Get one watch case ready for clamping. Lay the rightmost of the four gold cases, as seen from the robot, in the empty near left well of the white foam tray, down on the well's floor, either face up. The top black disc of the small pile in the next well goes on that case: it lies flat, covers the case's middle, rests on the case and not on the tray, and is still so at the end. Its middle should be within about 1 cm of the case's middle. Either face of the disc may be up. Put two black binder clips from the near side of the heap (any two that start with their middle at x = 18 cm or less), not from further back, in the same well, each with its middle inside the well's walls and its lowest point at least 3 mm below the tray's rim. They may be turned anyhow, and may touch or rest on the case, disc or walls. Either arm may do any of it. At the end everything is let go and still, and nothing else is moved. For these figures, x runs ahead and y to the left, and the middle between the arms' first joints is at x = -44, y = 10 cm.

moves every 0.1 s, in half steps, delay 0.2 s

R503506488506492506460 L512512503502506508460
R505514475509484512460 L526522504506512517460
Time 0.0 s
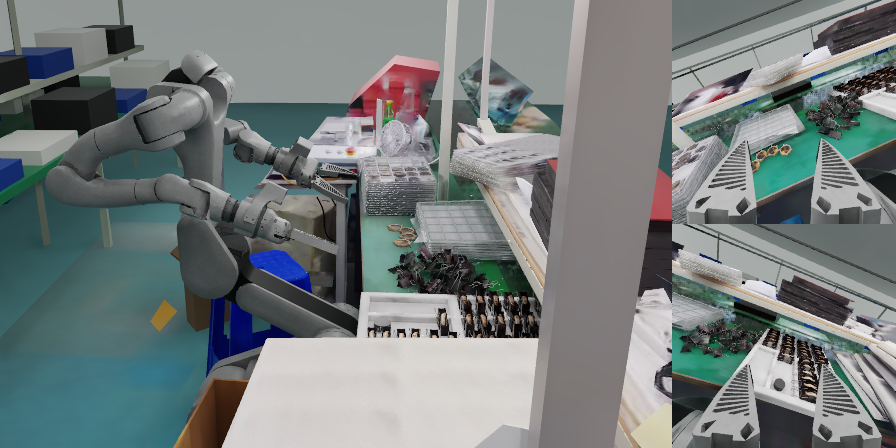C520 R502655628594534491503466406118e345626665 L513658759593537491479531407119e380596825

R512510465512480514460 L536530505509516524460
R516510465516476516467 L542532504511520525475e554530516
R520510463518474517476 L547534507512522526483e577524523
R522510460516472516494 L552532510511522528500
R524510461512472519500e590536337 L553530509512522526500
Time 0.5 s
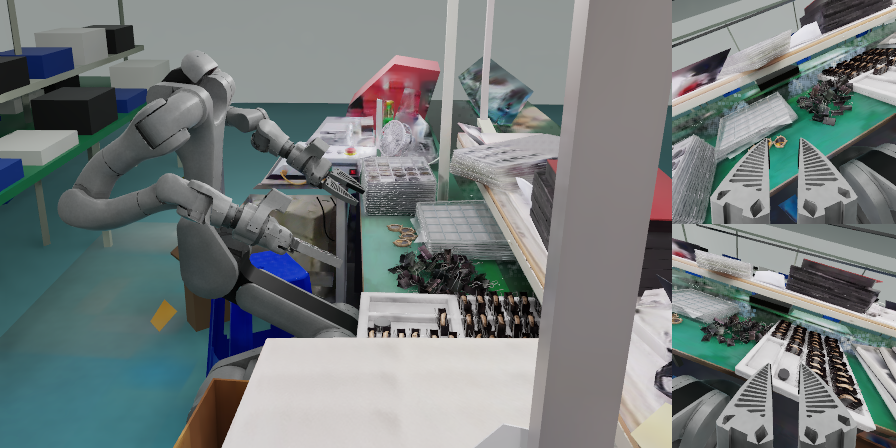C520 R502661619587548513525480405040e359642648 L520667760580557482459529413048e390596828

R525514459508474521500e581504334 L552530510514522527500
R526516460502474524500 L550530509514522527500
R528516461498474527500 L554528511514522527500
R530514465492476525500 L550530509513522529500
R532514470489476526500e569414369 L549530511513522529500
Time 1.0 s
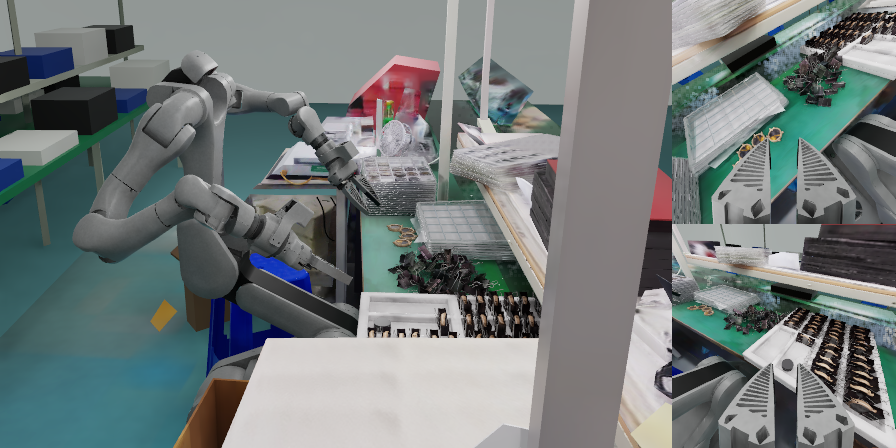C520 R507666610569563535549495413041e380645611 L532677762558577475437523426049e417590831

R532514475484478527500e568398378 L550530509512522526500
R530518469476480528500 L575510519513524524500e626544480
R529512475477482526500 L593502520514526527500e647564472
R529504478480484521500 L600502516514528532500e668562461
R525496482485490514500e553420457 L597494502512528531500e669546455
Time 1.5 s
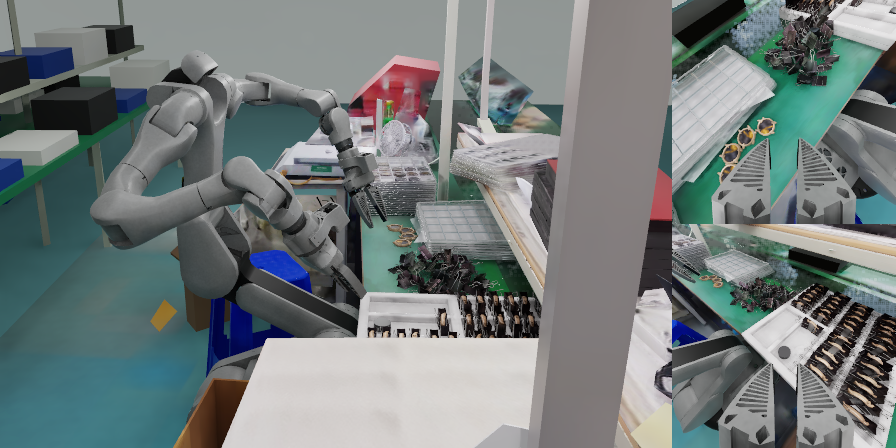C520 R514672605545582537565498424041e398627586 L534689765538589474424514436049e439585828

R525494485487490511500e548422466 L597488490515530530500e676528444
R519506484486490512500 L594480487514528527500e669508440
R522498483487492511500 L589472488514526523500e651490439
R523490486489492507500 L579466493513522517500e624478444
R522484487492496502500 L567458493509514508500e582472460
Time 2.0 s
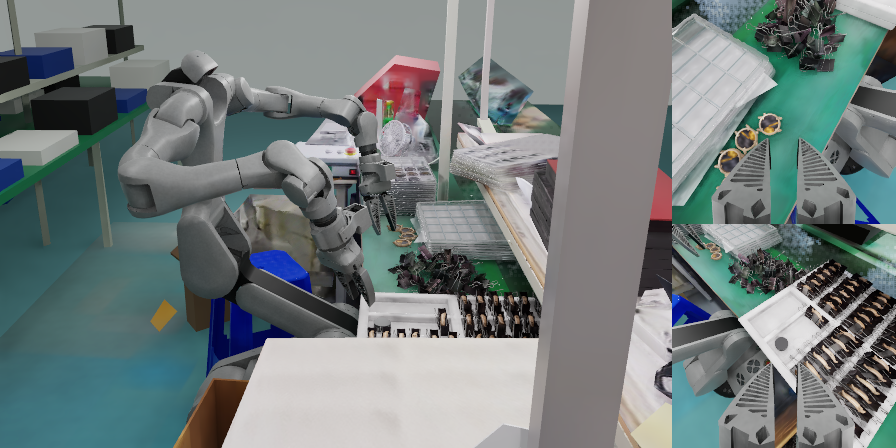C520 R517676602530590531572500430041e411610577 L542697766517595475415501447049e455593824

R522484487493496500500e530488497 L553454490501504494500
R514494492494496506500e533502499 L522480494
R525480497495496501500 L504496498
R539466493493496496500
R526480495495496501500
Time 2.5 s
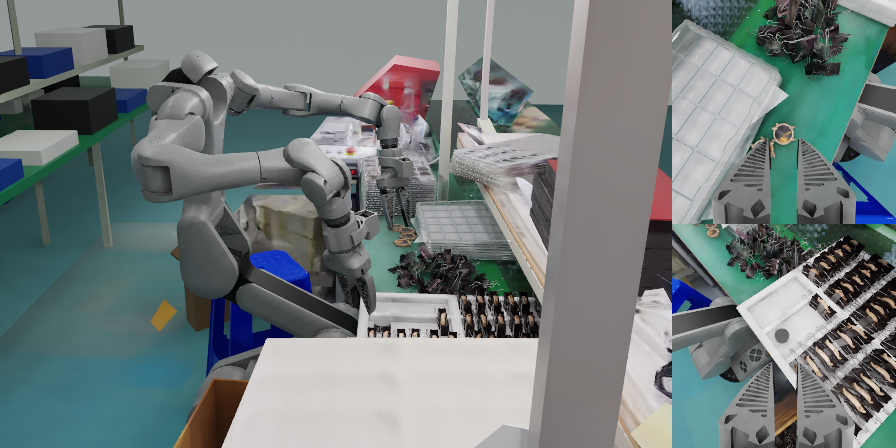C520 R519677600522594526574501433041e419605576 L550692766513597478412501452049e468590818

R523482500496496502500 Le503486499
R523480500 Le503486499
R515486502 L508490502
R505496499
L495506501
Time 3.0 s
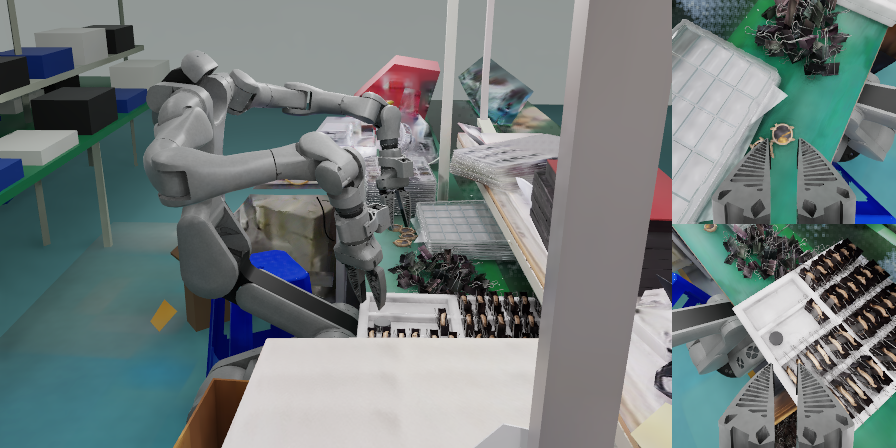C520 R522675600520595524576500435041e426606577 L551691766514596477412501452049e468589818

L496504502
hold
hold
hold
hold
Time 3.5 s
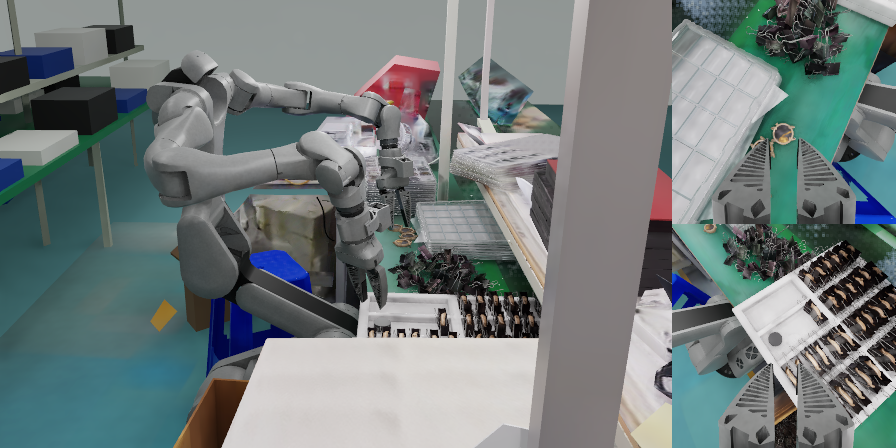C520 R522675599520595524576500435041e426607577 L550692766513597478412501452049e468589818

L503518495
L508536491
L505546487
L503544488
L502540489
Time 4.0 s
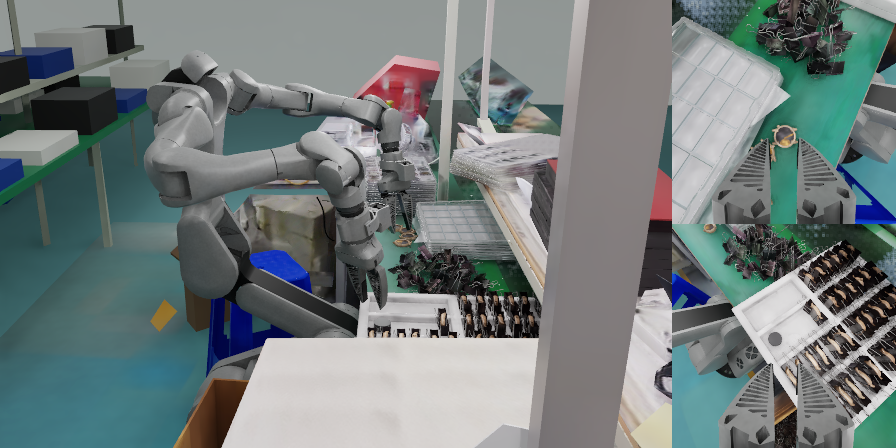C520 R522675599520595524576500435041e426607577 L552696765514596477412501452049e469591817

L501540491
L500526496501500503485
L498512499501500503485
L500502500500500500493
L500500500500500500494
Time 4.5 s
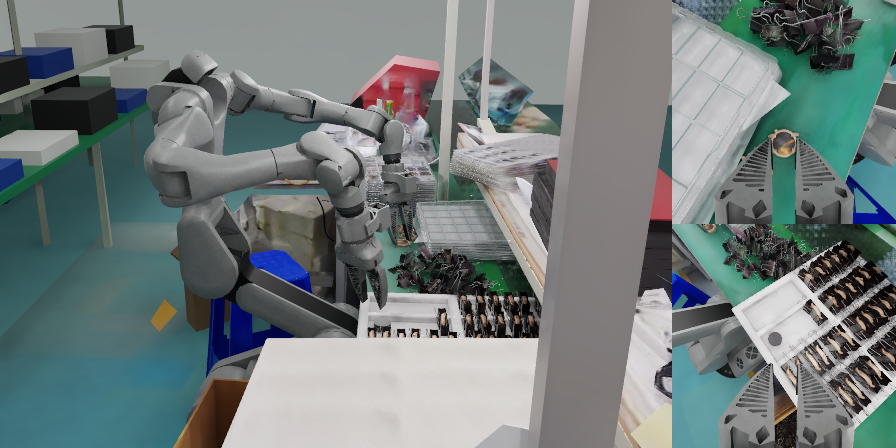C520 R522675599520595524576500435041e426607577 L552703763512597477412500452041e471595815

L500500500500500500494
L500500500500500500504
L497484498
L492468493
L490450485
L489444475
L489440475
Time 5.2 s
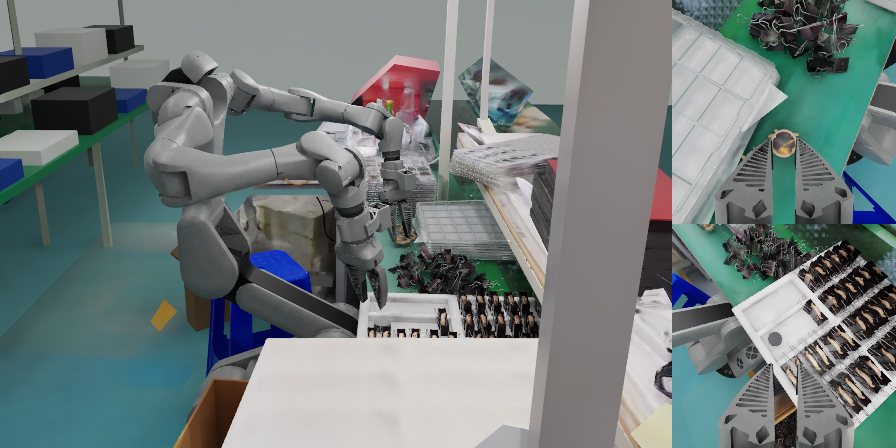C520 R522675599520595524576500435041e426607577 L551698761512597478412500452041e471593815

L488438477
L493460489
L499482497
hold
hold
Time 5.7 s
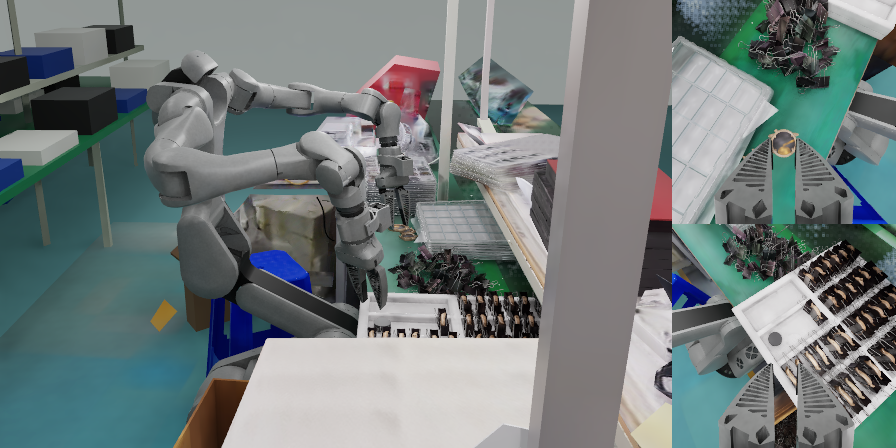C520 R522675599520595524576500435041e426607577 L549688757513597478412501452041e471590816

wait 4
L494498478
L491494460
L488492439
L486492431
L484492425
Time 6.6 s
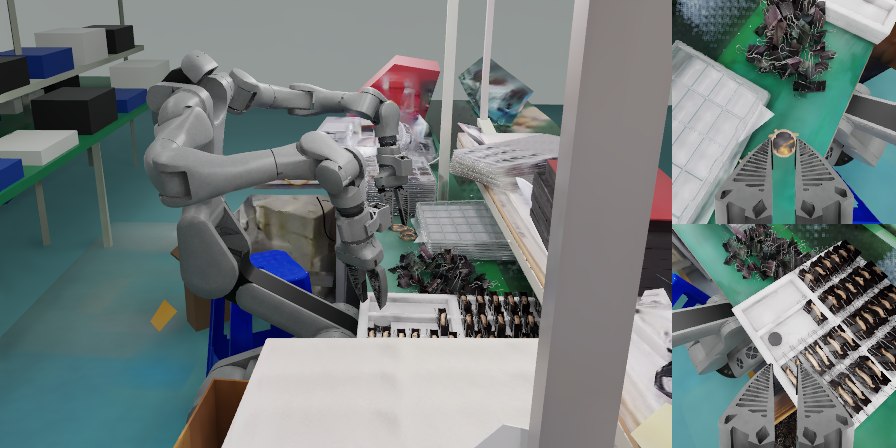C520 R522675599520595524576500435041e426607577 L548686751513597478413500451041e474588814

L502476431500498496500
L512468433500496493500
L510470433501498494500
L502478431
L501480428
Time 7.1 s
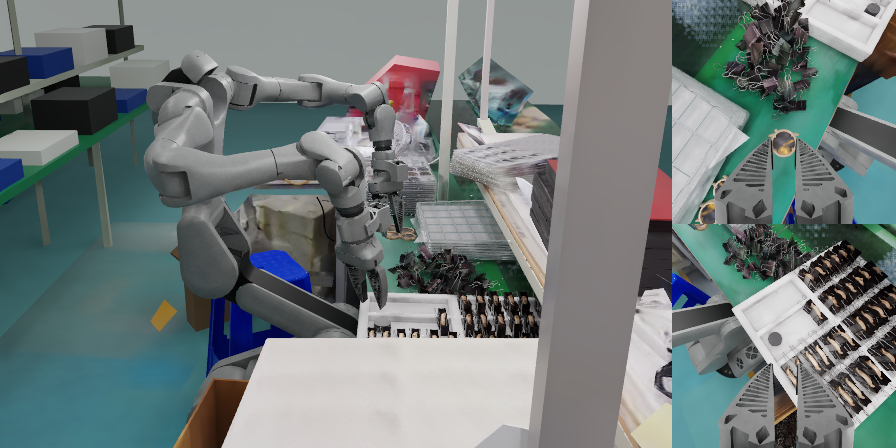C520 R522675599520595524576500435041e426607577 L542686733512597478413499450041e482581807

L498486429
L495490430499498497500
L494492429
L492494428e531480449
L490498427e529470443
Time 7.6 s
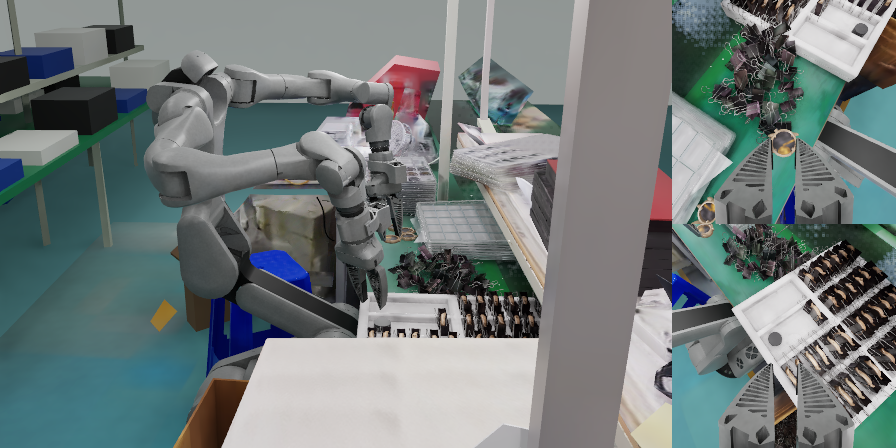C520 R522675599520595524576500435041e426607577 L540682715514596478414500449041e490576796

L507486422
L504488423499498497500
L497496424
L499498425e519470432
L497498424e516466430
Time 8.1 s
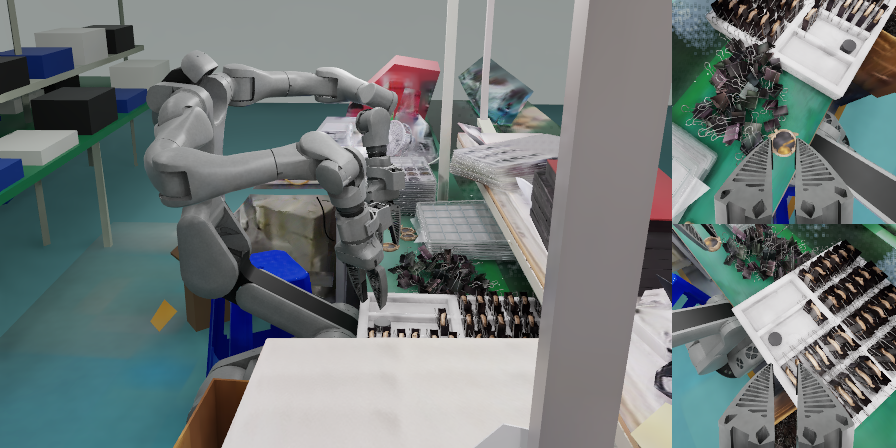C520 R522675599520595524576500435041e426607577 L537682698513597478414500448041e496572783

L504488419
L503494420499498497500
L499502425
L499502425
L497504424e501486424
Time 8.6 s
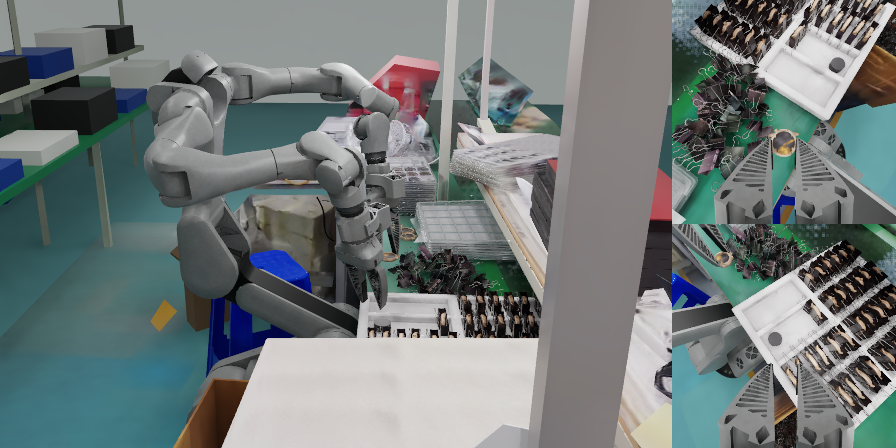C520 R522675599520595524576500435041e426607577 L536682680513597478415500448041e499568766

L497504424e498486422
L499498420499498497500
L498502422
L499504425
L494506424
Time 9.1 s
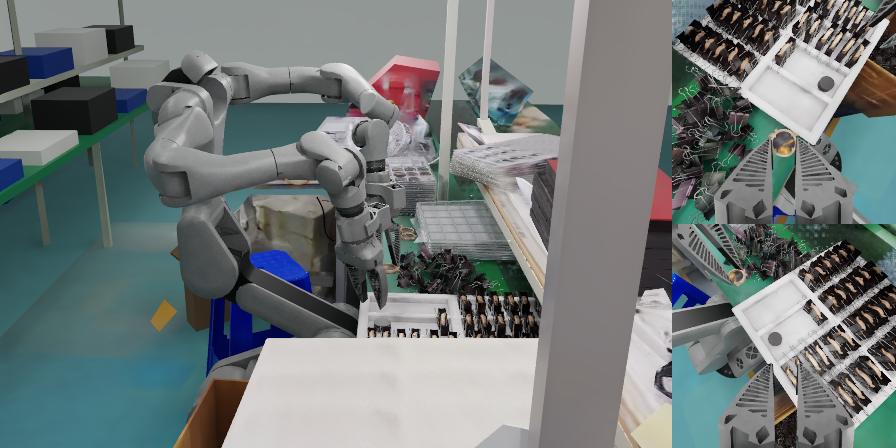C520 R522675599520595524576500435041e426607577 L535682662514597478415500447040e498567748

L491516429
L492524432500500500500
L492540451
L492548470e480522451
L496546479e485518463
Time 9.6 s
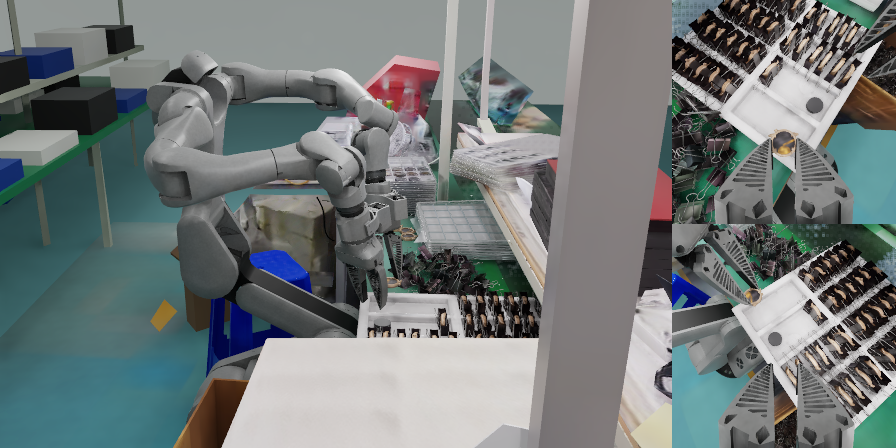C520 R522675599520595524576500435041e426607577 L534686645514596478416500446040e494569732

L502532485
L502528492
L501528498
L499524497
L501518498
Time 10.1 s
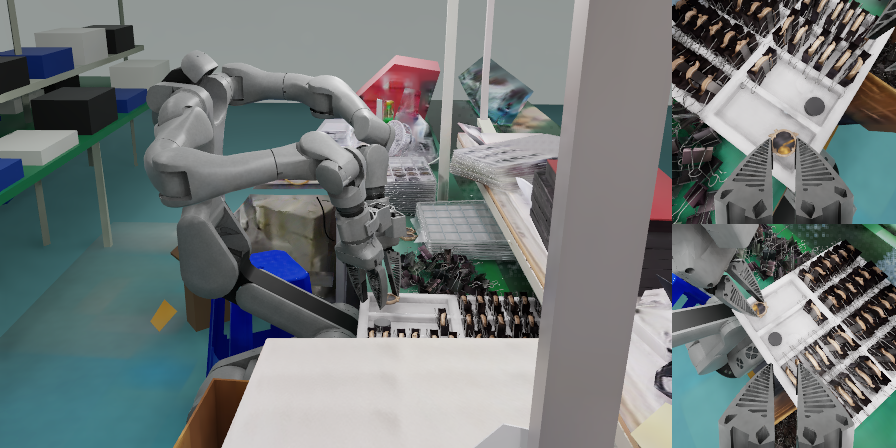C520 R522675599520595524576500435041e426607577 L534694643514597478416500446040e492573726

L501514498
L503514499
L503514499
L503514499
L503514499
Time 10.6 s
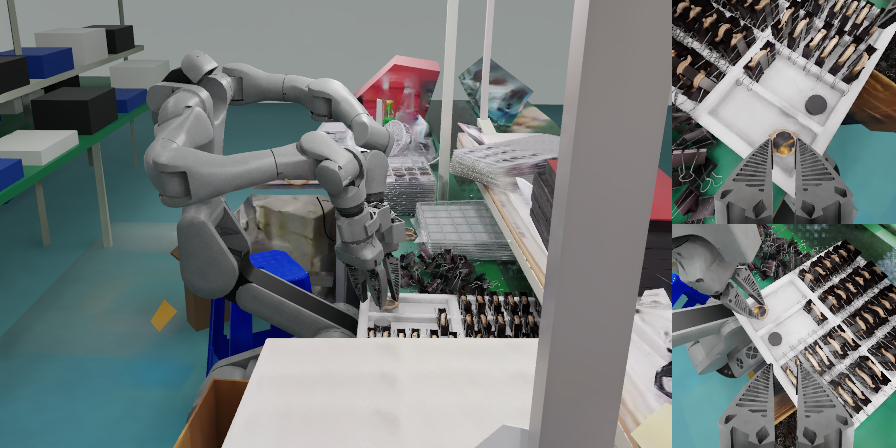C520 R522675599520595524576500435041e426607577 L534697643514597478416500446040e492575725

L503512499
L501508498
L501504498
L503504499
L503504499
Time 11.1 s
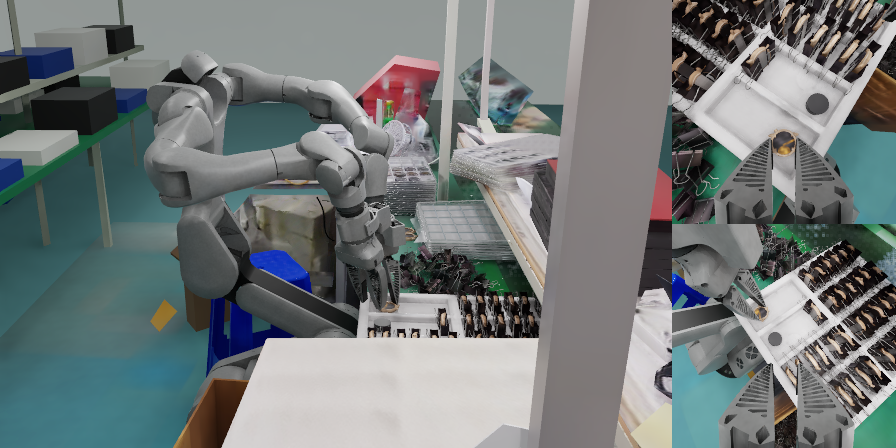C520 R522675599520595524576500435041e426607577 L534699643514597478416500446040e492576724

L503504499
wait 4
L502500501501498498514
L502500501500498500508
L495500497499500502505
hold
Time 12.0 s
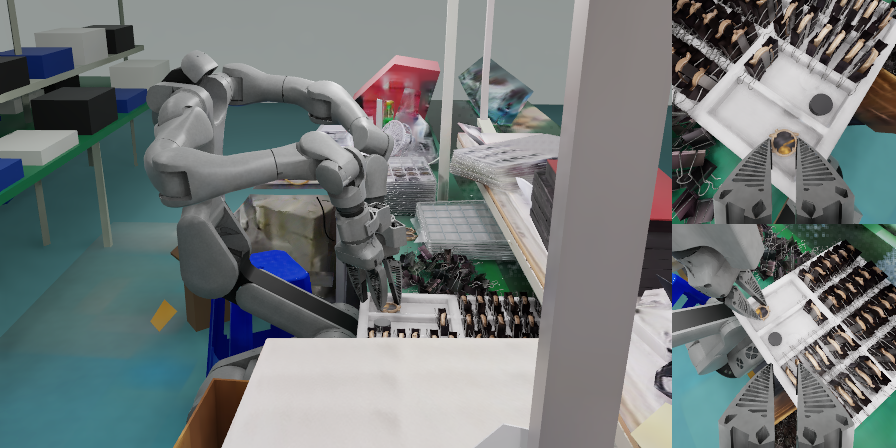C520 R522675599520595524576500435041e426607577 L534699643515596478416501446049e492576724

hold
hold
L496470507
L492442514
L496450514
L504458533501500498479
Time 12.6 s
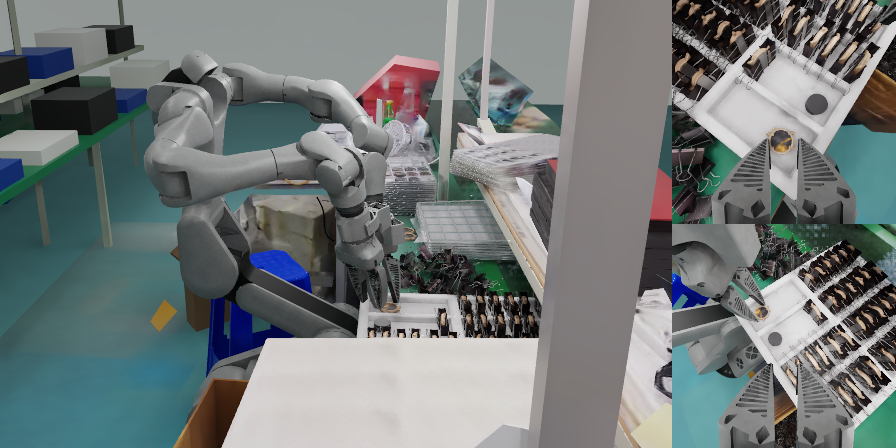C520 R522675599520595524576500435041e426607577 L532694643514597478416500446049e493574728

L501456549498498499479
L505466543498498499492
Re496488495 L512480547497496498500
Re496486495 L511488556495496497500
R504492498 L514492567495494497500
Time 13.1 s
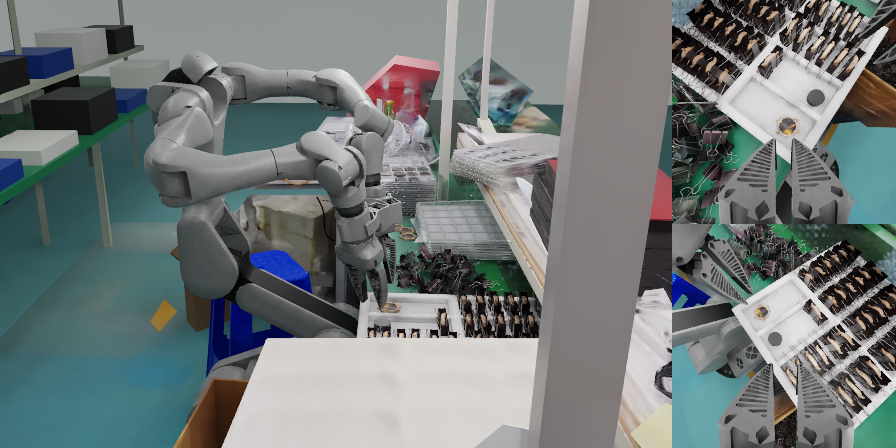C520 R522676600519595524576501435041e426607577 L532687652515596477416501445027e497569741

L514492569497494498500
R502510515493492503500 L514492569497494498500
R507518527488484509500 L514494569495494497500e503516588
R522514546485480510500 L517498569496496495500e499522588
R535504551481478508500 L510510573497496498500
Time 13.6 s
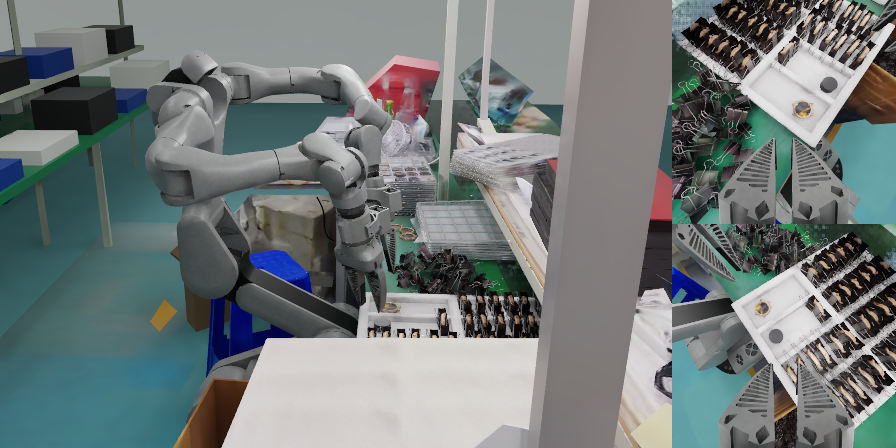C520 R521679601514597520579501439041e430606578 L535684668519595474419501442027e499569760

R546490548479476504500 L510510573498496499500
R550486544477474503500 L513506568496494500500
R548476529486484496500 L509504540
R540484522490490497500 L507504535
R518516517491492504500e539484516 L507504535497498498500
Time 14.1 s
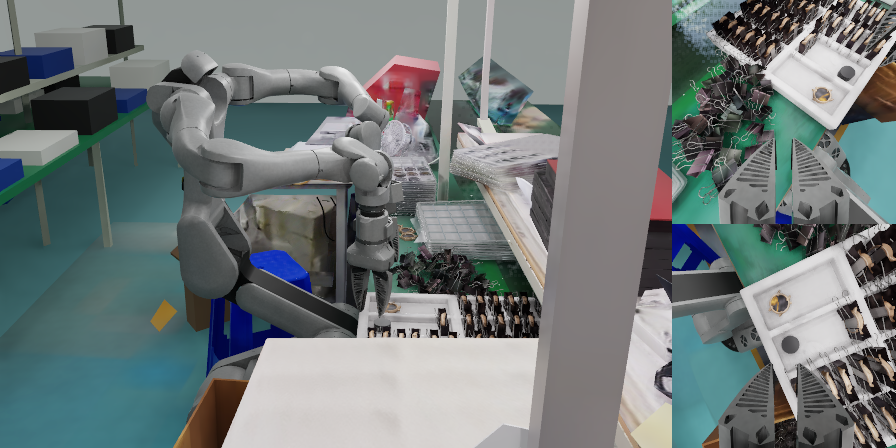C520 R525684612502600506589501455041e447603582 L538686684521594473421501439027e498573778

R514520523492492505500 L507504539e486516543
R517506515496494500500 L503504525
R508512507 L500508523
R503518502e509484501 L499504521500498500500
R500520500e509480501 L502502520
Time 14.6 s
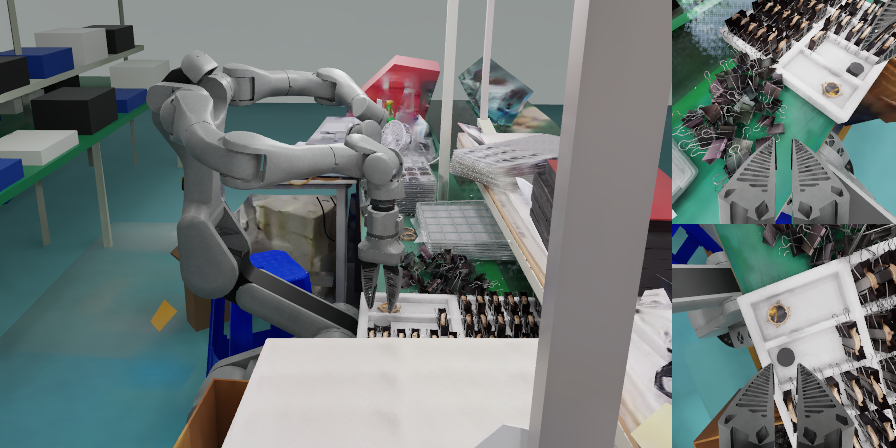C520 R528687617500600501592500461041e454600585 L540687691523593472421501439027e495575785

R510502499 L502502515
R507504500 L503502511
R499510502 L501500510498500499500
R497514501e507482500 L501500510
R497514501e507476500 L501502510
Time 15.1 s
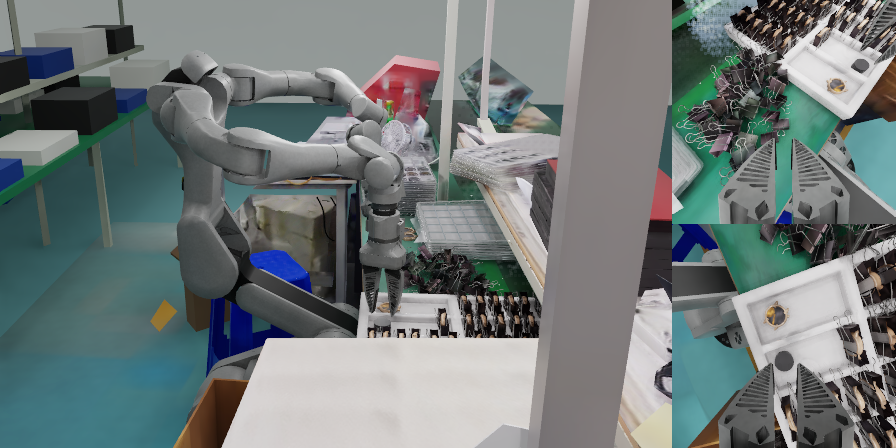C520 R529691618501600501592500461041e456598586 L541688695524593472422501438027e494575788

R511498497 L500500507
R507496497
R498502496
R498502496
R498502496
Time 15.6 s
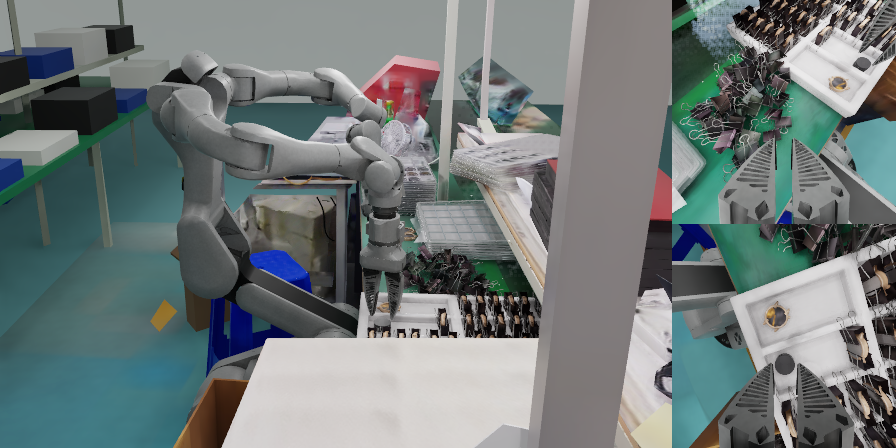C520 R529692618500600501592500461041e456596586 L541688696524593471422501438027e493575790

R496502495
hold
hold
hold
hold
R501508503 L508516491
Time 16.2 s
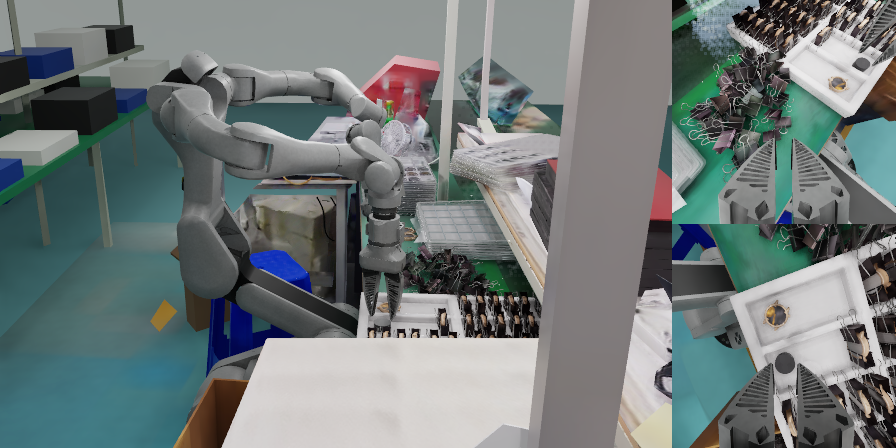C520 R529693618500600501592500460041e456596586 L541688696524593471422501438027e494576789

R501516503 L516530481
R501520503 L515538479499502502500
R501518503 L511538481
R501514503e508490502 L508538484
R499514502e508488502 L505536487
R506500501498500499492 L502524492500500500473
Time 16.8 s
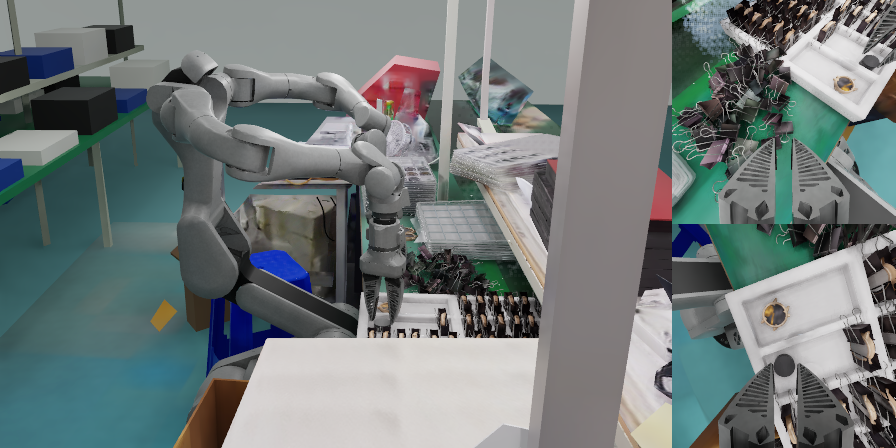C520 R528697618500600501592501461041e457597586 L544695692523593471421500439027e496579785

R504498500498500499492 L499510497500500500473
R500500500500500500495 L499504497500500500490
R498500499 L501502498500500500492
L500502500500500500492
L500504500500500500492
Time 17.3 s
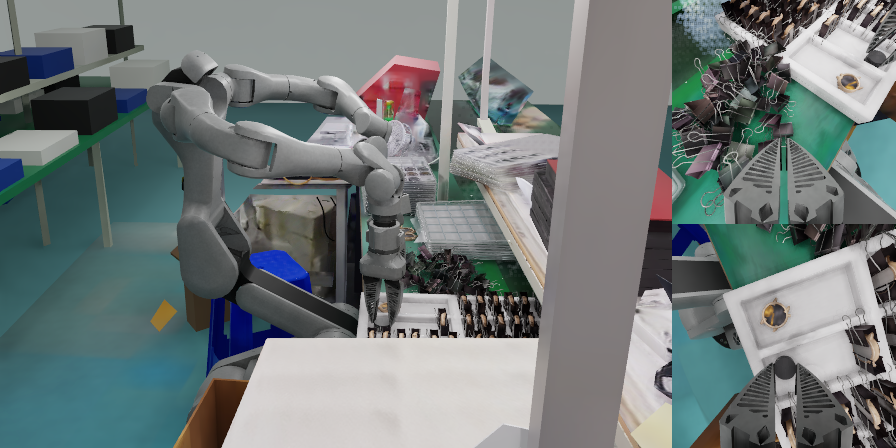C520 R529697618500600500592500461037e457595586 L545698691523593470421500439009e496581784

R500492500500500500506 L486498501
R500482500 L473492502
R501476498 L471474501
R501478498 L483462501e492496516
R502484497 L496464500e495496513
R503488495 L491478504
R503490495e504480500 L493478503
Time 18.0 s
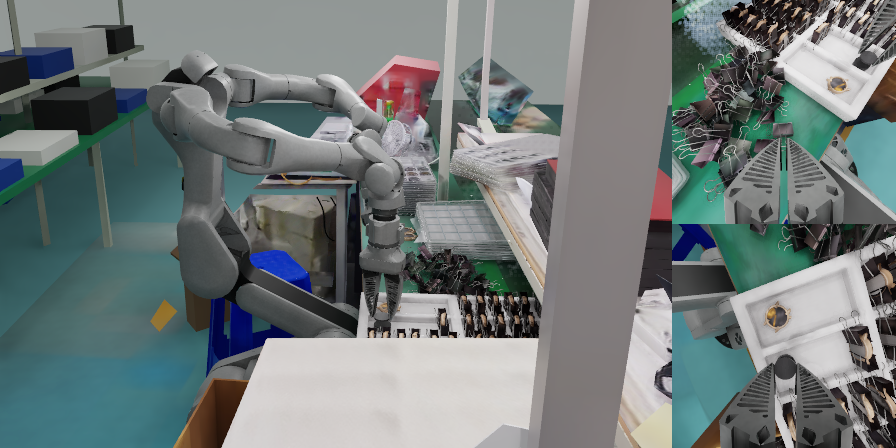C520 R529693619500600501592501461037e457593586 L540692691524592470421501439009e495579786

R502492497e504478500 L502472501
R512484500 L502476501
R509488501 L500480500
R502494501 L500484500
L500484500
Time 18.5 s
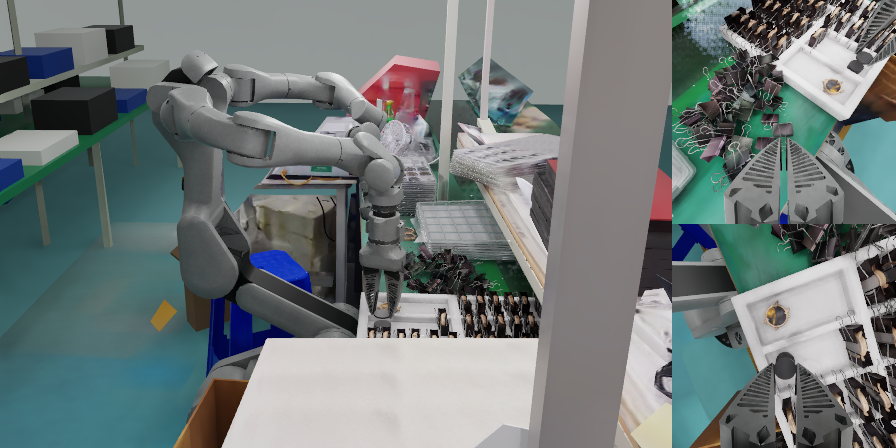C520 R529691618500600500592500460037e457590586 L539688691523593471421500439008e495578787

R499496502 L500484500
Re504484500 L500484500
R500496500e506484501 L500486500
R512490500 L500490500
R509494501 L500494500
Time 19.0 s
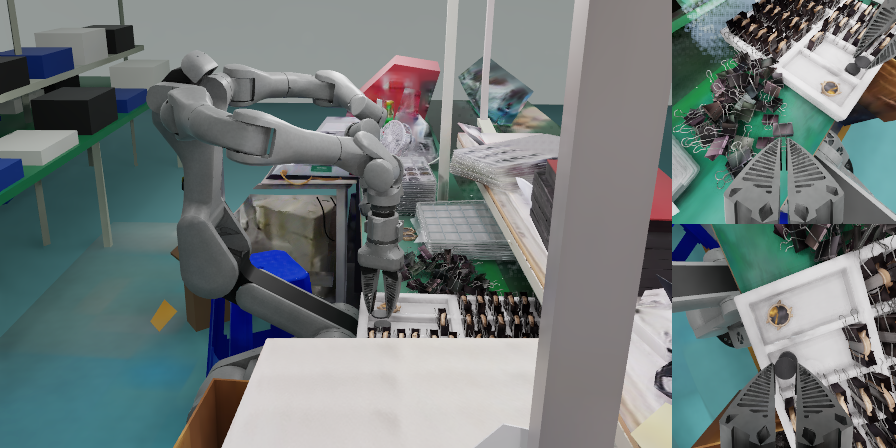C520 R528691618499600500592501460037e457589586 L539686691523593471421500439008e495576787

R504498500 L500494500
R504498500 L500494500
L502496501
hold
hold
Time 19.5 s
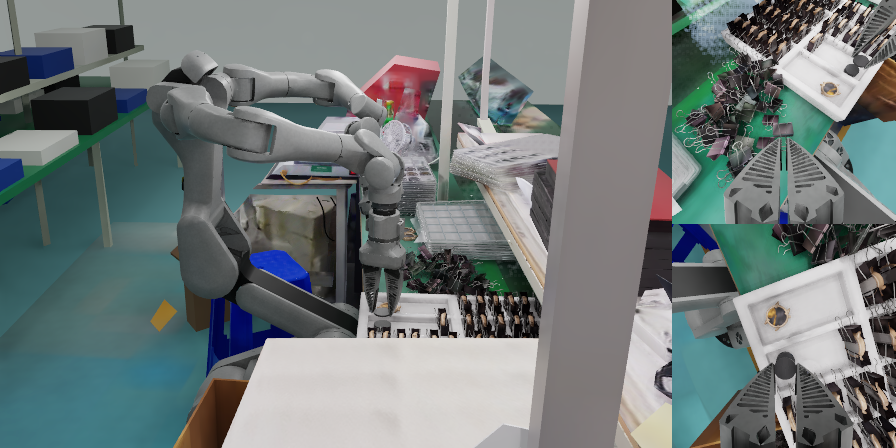C520 R529690618500600500592500461037e459588586 L539685692523593471421500439008e495576787

hold
R505500519
R510500538
R508504556
R509506563
R508506568
R507506567
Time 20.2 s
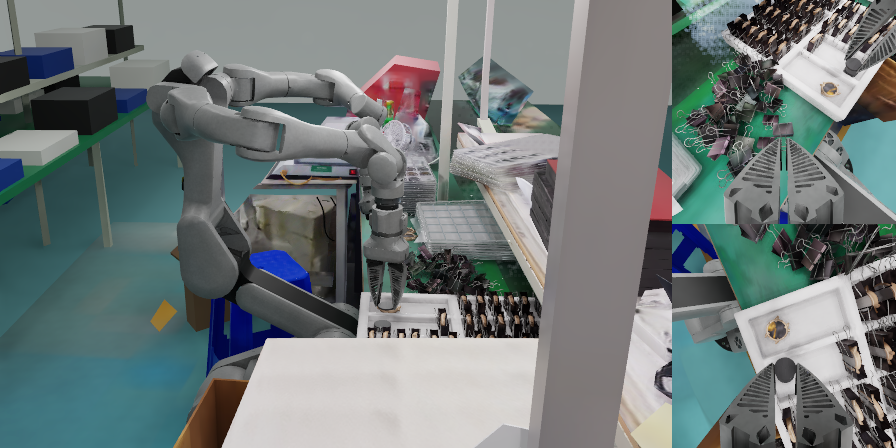C520 R532689628501600501592499461037e464589590 L539685691523593470421500439008e494576788

R506514564
R505522561
R498532538
R492540516
R491536504e505506508
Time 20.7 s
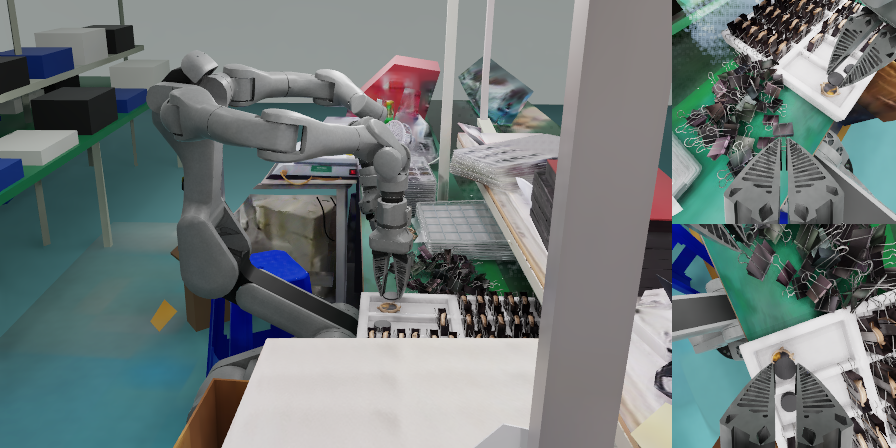C520 R536692642501600500592499461037e472592598 L539685692523593470421500439008e494576788

R493530503e506498506
R500512500500500500514
R500502500500500500506
R496502500
R496502500
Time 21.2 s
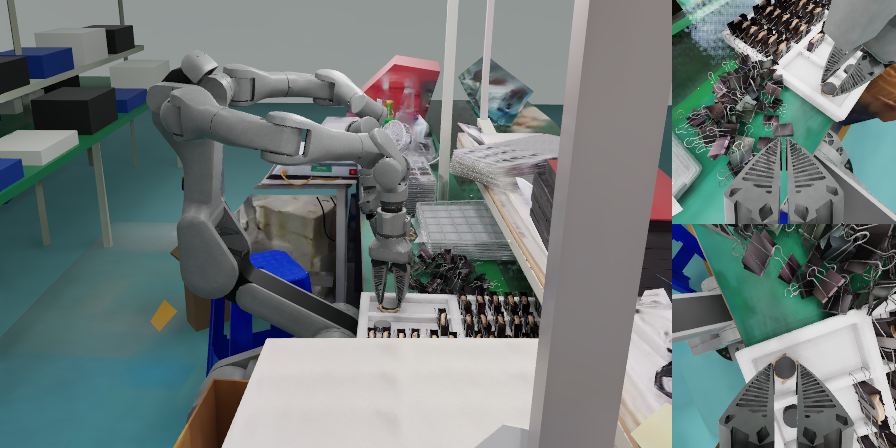C520 R535697643501600501592500461045e473593600 L539685692523593470421500439008e495576787

R496502500
R496502500
R496502500
R497472493 L504498481500504500492
R497442489 L510496464500508500492
R502448489 L508496467500508500492
R499460467 L509494458500510500492
